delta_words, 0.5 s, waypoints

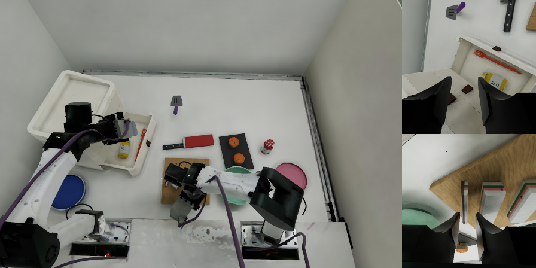R 10 908 246, -1 100 2, -86 -2 50, 23. L -262 744 422, 56 61 55, 23 53 -82, 42. Camera 963, 2 88 47, 100 -2 0

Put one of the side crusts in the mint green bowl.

R right 6 up 2 near 3 tipnear 1 cw 1 tipright 1 close 1 L right 0 tipaway 0 open 1
